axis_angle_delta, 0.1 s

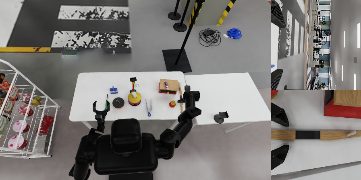R 498 -581 12, 26 -4 -96, -14 -99 0, 45. L 467 229 241, 99 4 12, 4 -100 -4, 84. Camera -103 -36 1395, 49 -3 -87, -5 -100 1

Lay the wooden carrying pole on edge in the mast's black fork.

right position: 0.1 0.0 0.0; rotation: -0.20 -0.96 -0.22 0.1; gripper: 4.1
